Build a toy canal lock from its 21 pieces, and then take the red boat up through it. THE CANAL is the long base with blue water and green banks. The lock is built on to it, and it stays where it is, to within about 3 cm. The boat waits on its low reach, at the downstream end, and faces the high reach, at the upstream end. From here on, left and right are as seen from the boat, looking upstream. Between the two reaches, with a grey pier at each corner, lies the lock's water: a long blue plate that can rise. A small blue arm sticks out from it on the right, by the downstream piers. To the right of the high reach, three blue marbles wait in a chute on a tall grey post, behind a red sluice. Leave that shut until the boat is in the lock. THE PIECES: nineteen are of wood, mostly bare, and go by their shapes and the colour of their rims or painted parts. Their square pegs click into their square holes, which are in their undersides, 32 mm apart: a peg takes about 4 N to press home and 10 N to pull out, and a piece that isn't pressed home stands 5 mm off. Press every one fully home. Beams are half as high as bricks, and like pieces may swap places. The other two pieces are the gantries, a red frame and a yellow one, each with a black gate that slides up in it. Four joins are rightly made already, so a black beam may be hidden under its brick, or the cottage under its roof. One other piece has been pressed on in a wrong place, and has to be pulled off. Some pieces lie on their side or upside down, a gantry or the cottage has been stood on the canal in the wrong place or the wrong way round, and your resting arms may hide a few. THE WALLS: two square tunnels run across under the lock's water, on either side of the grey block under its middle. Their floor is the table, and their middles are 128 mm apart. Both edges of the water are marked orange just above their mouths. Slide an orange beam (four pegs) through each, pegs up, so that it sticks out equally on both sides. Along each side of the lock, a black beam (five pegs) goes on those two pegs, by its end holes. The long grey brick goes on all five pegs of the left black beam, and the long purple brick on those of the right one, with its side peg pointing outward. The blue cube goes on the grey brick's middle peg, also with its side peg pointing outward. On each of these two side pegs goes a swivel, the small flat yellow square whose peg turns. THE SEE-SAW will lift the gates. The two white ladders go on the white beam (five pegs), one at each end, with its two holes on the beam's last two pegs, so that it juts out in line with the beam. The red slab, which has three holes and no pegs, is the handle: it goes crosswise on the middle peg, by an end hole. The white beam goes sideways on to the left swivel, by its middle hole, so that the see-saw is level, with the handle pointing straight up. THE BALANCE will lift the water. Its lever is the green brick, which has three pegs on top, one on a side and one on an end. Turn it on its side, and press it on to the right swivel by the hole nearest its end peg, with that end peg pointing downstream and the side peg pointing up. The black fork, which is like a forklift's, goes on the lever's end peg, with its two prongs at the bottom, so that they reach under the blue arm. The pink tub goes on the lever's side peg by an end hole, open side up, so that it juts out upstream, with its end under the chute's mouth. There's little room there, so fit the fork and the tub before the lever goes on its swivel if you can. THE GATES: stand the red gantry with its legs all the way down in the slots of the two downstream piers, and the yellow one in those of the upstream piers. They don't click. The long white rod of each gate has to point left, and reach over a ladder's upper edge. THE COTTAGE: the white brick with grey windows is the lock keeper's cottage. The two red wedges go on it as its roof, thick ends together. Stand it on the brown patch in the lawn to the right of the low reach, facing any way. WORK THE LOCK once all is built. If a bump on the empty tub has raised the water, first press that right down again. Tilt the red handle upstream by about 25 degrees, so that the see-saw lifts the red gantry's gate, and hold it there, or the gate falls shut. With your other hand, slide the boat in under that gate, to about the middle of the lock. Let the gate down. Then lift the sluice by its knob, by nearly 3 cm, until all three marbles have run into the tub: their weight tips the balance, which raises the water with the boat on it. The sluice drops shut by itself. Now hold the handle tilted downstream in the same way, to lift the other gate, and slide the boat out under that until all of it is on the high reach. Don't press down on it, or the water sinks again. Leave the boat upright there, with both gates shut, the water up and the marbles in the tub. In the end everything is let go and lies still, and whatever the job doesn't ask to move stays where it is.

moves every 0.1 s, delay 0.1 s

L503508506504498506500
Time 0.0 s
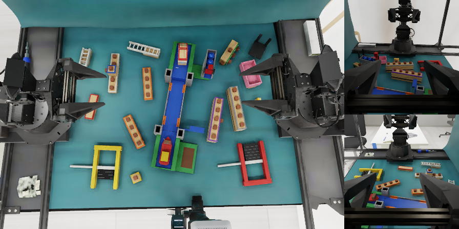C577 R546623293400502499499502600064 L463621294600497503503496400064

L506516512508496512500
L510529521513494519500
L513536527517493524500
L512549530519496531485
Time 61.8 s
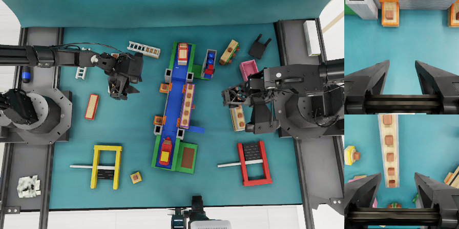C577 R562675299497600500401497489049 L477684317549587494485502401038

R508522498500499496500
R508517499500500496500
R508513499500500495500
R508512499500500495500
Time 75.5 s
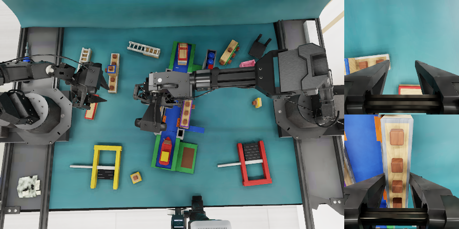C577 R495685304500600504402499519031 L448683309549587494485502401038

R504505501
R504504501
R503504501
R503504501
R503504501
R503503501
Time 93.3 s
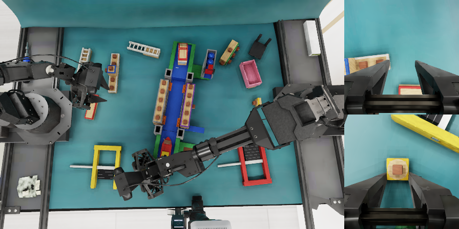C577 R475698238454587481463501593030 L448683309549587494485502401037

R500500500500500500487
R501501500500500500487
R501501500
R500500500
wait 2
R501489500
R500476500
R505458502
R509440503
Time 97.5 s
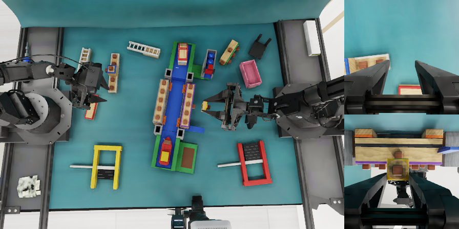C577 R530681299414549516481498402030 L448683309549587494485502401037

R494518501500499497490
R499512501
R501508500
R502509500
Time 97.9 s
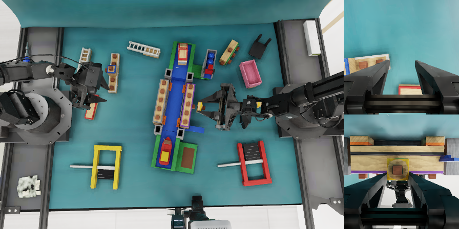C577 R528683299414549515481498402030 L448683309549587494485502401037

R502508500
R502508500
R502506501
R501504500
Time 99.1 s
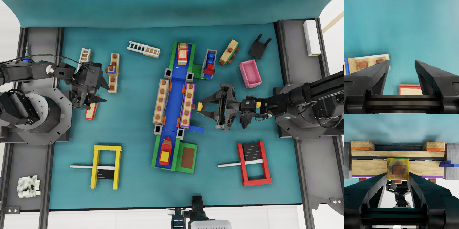C577 R528685300416552515481499402030 L448683309549587494485502401037

R494498502
R496497501
R497495499
R498495499
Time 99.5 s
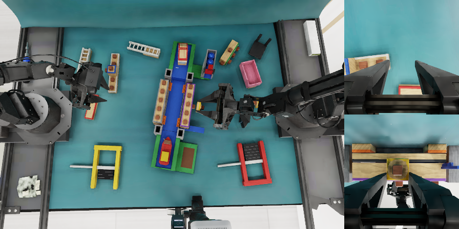C577 R528686300417554515481498402030 L448683309549587494485502401037

R497495499
R497495499
R498496499
R499497499
hold
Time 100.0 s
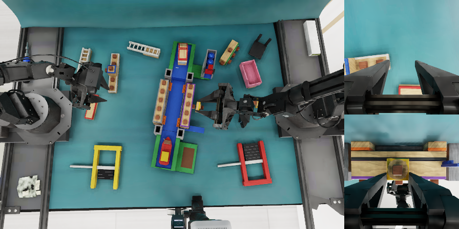C577 R527685300416553515481498402030 L448683309549587494485502401037

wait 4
R500499500
hold
R499499499
hold
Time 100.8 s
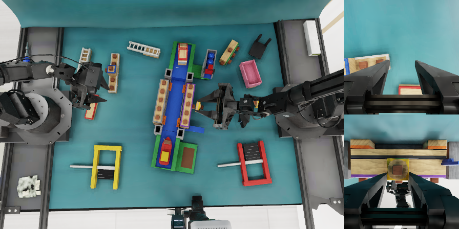C577 R527684300416552515481499402030 L448683309549587494485502401037

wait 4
R499500500
R499500500
R498500500
hold
R498501500
R499501501
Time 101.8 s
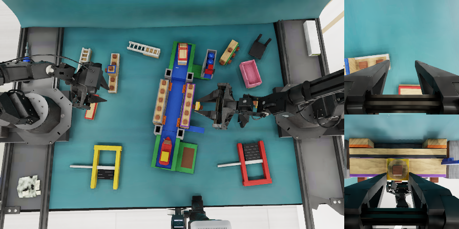C577 R526684300416552515482498402030 L448683309549587494485502401037

R498501501
R498501501
R498501501
R499502501
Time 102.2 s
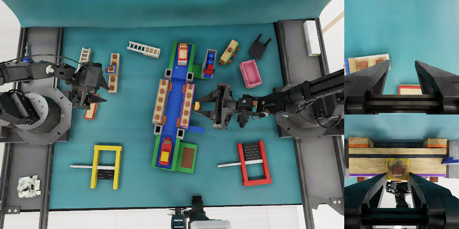C577 R526684300416552515482498402030 L448683309549587494485502401037

R500502502
R499501502
R500502501
R499502501
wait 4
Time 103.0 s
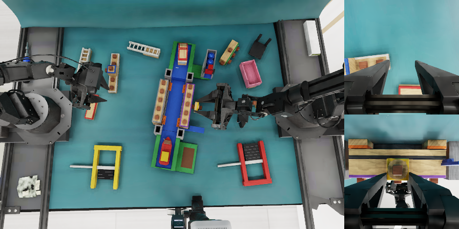C577 R526684300416553515482499402030 L448683309549587494485502401037

hold
R503498499
R506497499500500499490
R508497498
R509497497
R509499497
R509501496
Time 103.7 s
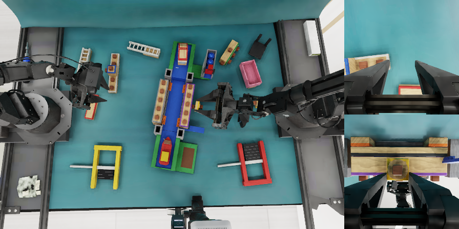C577 R527683300417553516481499402030 L448683309549587494485502401037

R508503496
R507503497
R504503498
R501504498
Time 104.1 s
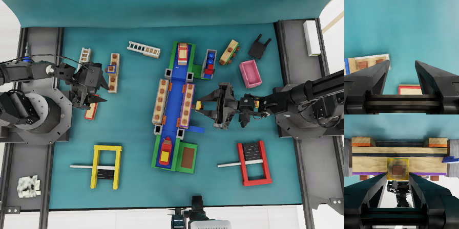C577 R527683300416552516481499402030 L448683309549587494485502401037

R501504499
R499503499
R500502499
R501503500
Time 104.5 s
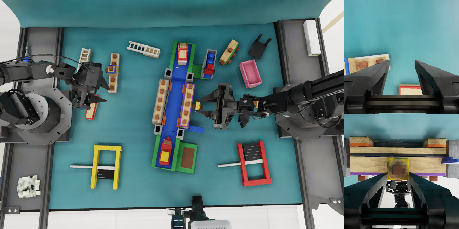C577 R526683300416552515482499402030 L448683309549587494485502401037

R502503500
R503503500
R503503500
R503503499
R502503500
R502503500
R502502500
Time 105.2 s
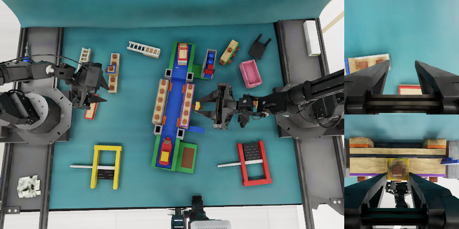C577 R526684300416553515482499402030 L448683309549587494485502401037

R502502500
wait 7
R499499500
R499500500
R498499501
R498500501
R497499501
R496499500
R496499500
R495499501
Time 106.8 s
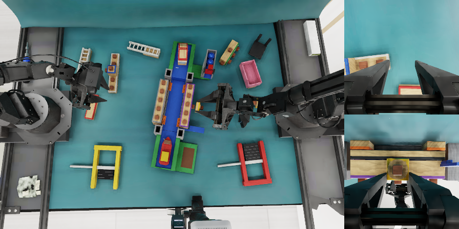C577 R527685300417554515482499402030 L448683309549587494485502401037

R495499501
R494497501
R496498501
R496498501
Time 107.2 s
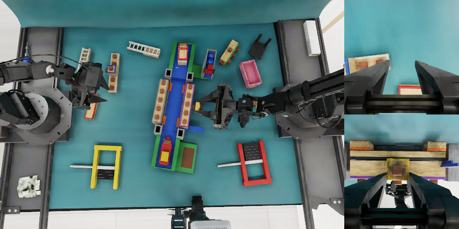C577 R526685300417554515482499402030 L448683309549587494485502401037

R496498500
R496498501
R497498500
R498499500
hold
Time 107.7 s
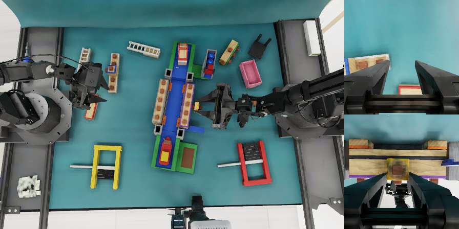C577 R526684300417553515482499402030 L448683309549587494485502401037

hold
R498499500
hold
R498499501
R498499500
hold
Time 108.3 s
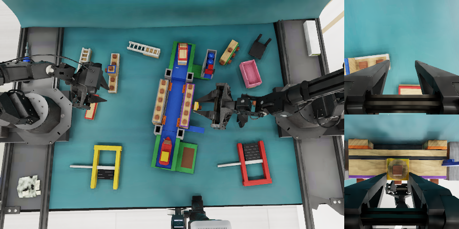C577 R525685300417553515482499402030 L448683309549587494485502401037

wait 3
R498500501501501502490
R497500501501501503490
R495500501
R495500501
R495499501
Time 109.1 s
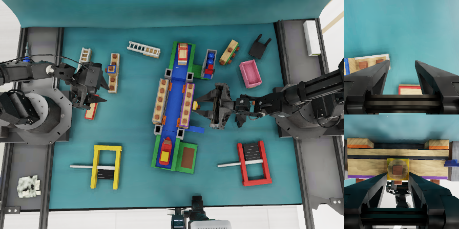C577 R524685301416551516481500402030 L448683309549587494485502401037

R495498501
R494498501
R495497501500501502490
R496498502
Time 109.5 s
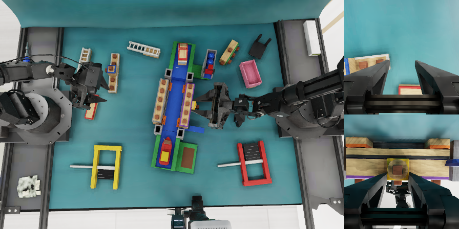C577 R523685301416551516481499402030 L448683309549587494485502401037

R496498501
R496498501
R496497501
R498499500500500500490
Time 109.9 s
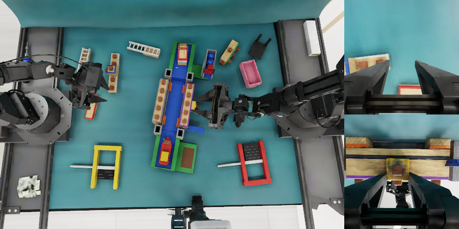C577 R523685301416551516481499402030 L448683309549587494485502401037

R501501499
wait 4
R500500500500500500520
R500500500500500500520
R505497498500500500514
R511494498
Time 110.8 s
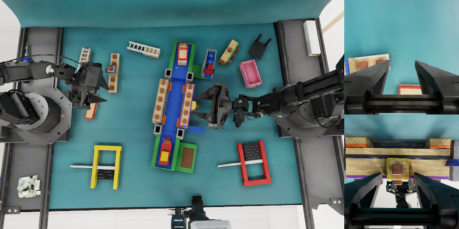C577 R523684301416551517480499402049 L448683309549587494485502401037

R519490496
R524488494
R524488493
R523490494
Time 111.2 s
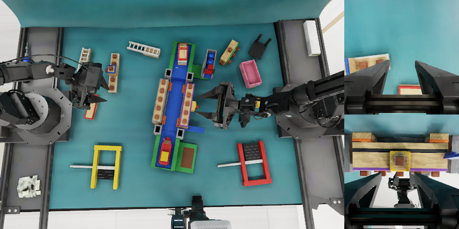C577 R529680300415550517480499402049 L448683309549587494485502401037

R516494495
R510499496
R506502497
R505502498
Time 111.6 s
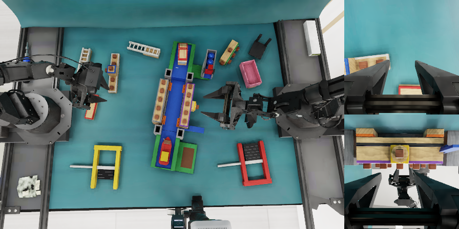C577 R531679300415550517479499402049 L448683309549587494485502401037

R504502497
R504502497
R503501498
R502500499
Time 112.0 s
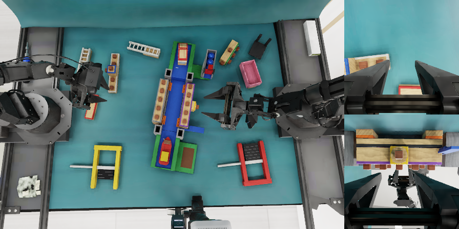C577 R532679299415551517480499402049 L448683309549587494485502401037

hold
hold
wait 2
R499496497501496498500
R498492494501493495500
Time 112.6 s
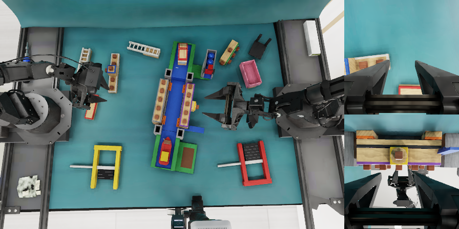C577 R533679298416553514484500401049 L448683309549587494485502401037

R495485492503487492500
R491478492506484492500
R494471499513481490514
R498466504518478489514
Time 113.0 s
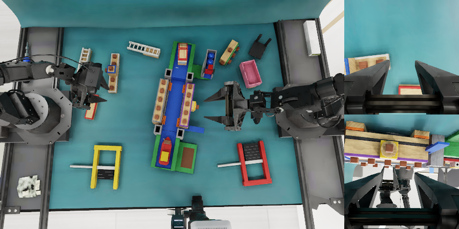C577 R532672295422562502507512401058 L448683309549587494485502401037

R509462522523481485508
R519460537527485482500
R527468546531482479500
R531476545531477477500
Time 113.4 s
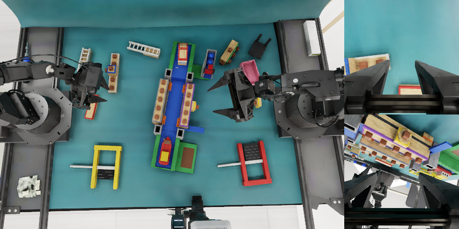C577 R538661303435575507532536412062 L448683309549587494485502401037

R531486537525472476500
R531492528520469476500
R533498524515467476500
R536502524512465476500
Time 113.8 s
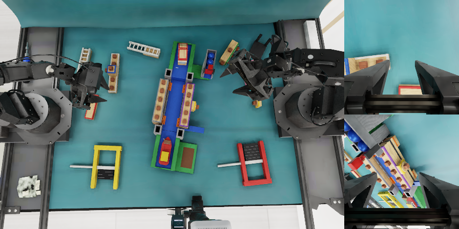C577 R552660313460591509579540453062 L448683309549587494485502401037

R542513525509465476500
R546523525507465475500
R549530522503467476500
R551535518500468476500
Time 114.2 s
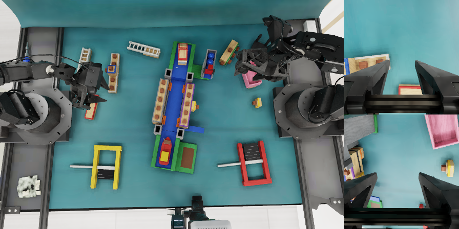C577 R568668320484599505599516499062 L448683309549587494485502401037

R543533512498475481500
R535531507497481485500
R520528504498490491500
R509526503499497496500
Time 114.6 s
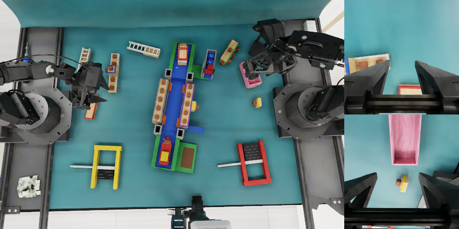C577 R579678322498600501598501521062 L448683309549587494485502401037

R503516502
R501508502
R501503502
R501503502
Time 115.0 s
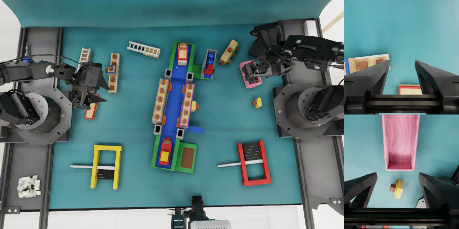C577 R579681322498600501598501522062 L448683309549587494485502401037

R502503502
R501502502
R501501502
hold
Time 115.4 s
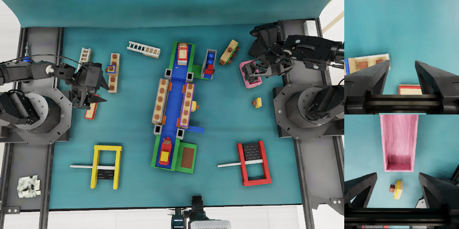C577 R580682322499600501598500521062 L448683309549587494485502401037

hold
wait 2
R499508502
R499517502
R500524501
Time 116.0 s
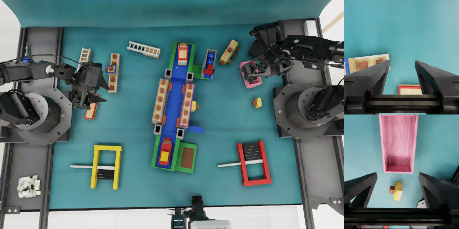C577 R579684323499600501598500520062 L448683309549587494485502401037

R502526499
R502522499
R503518498
R503511498
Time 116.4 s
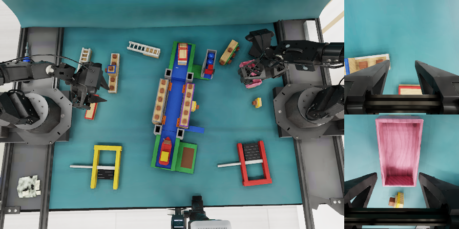C577 R579692323499600501598501520062 L448683309549587494485502401037

R502505499
R502502499
R502502498
R502501498
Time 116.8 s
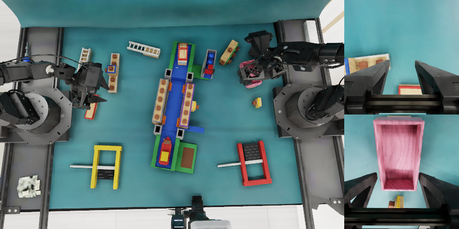C577 R579693323499600501598500520062 L448683309549587494485502401037

R503501498
R502501499
hold
hold
R500500500499500500474
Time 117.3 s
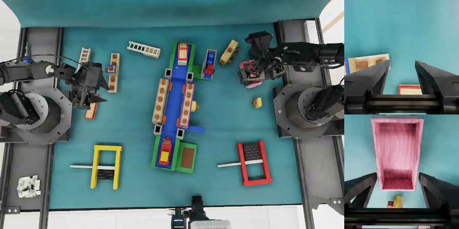C577 R579693323500600501598500521062 L448683309549587494485502401037

R500500500499500500474
R500500500500501500485
R499500500500501500486
R500500500500501500486
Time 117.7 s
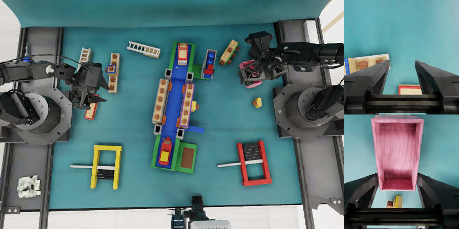C577 R580693323500600501598500521051 L448683309549587494485502401037

R500500500500500500486
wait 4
R500488500
R500476500
R490462510500507501490
R480454520501514501490
R467462539501528501490
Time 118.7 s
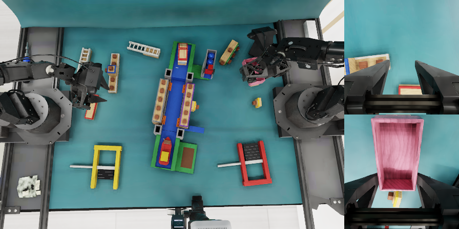C577 R578683325501600499599499513051 L448683309549587494485502401037

R458473554502539501490
R458484562502542501490
R462488562501540501490
R471493551501532501490
